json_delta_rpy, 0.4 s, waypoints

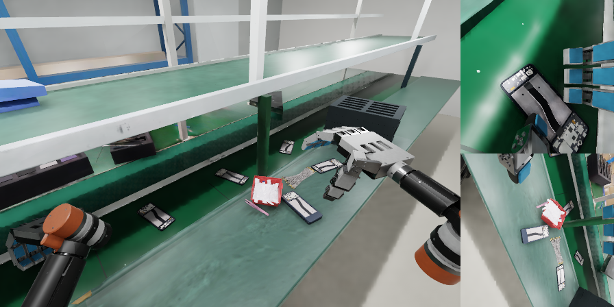R 599 -256 272, 15 15 -98, -96 24 -12, 141, tips -101 -33 150, -163 -199 128, -135 -219 125, -105 -237 123. L 554 573 9, -32 -1 -95, -19 98 6, 44, tips -102 62 138, -102 119 137, -75 135 135, -46 146 129. Base. Camera 122 0 649, 85 2 -52, 1 -100 -2

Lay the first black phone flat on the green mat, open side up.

{"right": {"position": {"x": 0.2, "y": -0.3, "z": -0.5}, "rotation": {"roll": -0.1, "pitch": 0.1, "yaw": 0.0}, "grip": 1.00, "thumb": {"thumb_x": -0.5, "thumb_y": -0.7, "thumb_z": -0.2}, "index": {"index_x": -0.4, "index_y": -0.5, "index_z": -0.4}, "middle": {"middle_x": -0.1, "middle_y": -0.2, "middle_z": -0.1}, "ring": {"ring_x": 0.0, "ring_y": 0.1, "ring_z": 0.0}}, "left": {"position": {"x": -1.2, "y": -0.6, "z": 3.4}, "rotation": {"roll": 0.4, "pitch": -0.8, "yaw": 1.3}, "grip": 0.49, "thumb": {"thumb_x": -0.5, "thumb_y": -3.0, "thumb_z": 1.5}, "index": {"index_x": -6.5, "index_y": 10.3, "index_z": 3.7}, "middle": {"middle_x": -7.1, "middle_y": 12.2, "middle_z": 4.2}, "ring": {"ring_x": -6.3, "ring_y": 11.8, "ring_z": 5.3}}, "base": {"forward": -0.2, "left": 0.1, "turn_left": 0.1}}
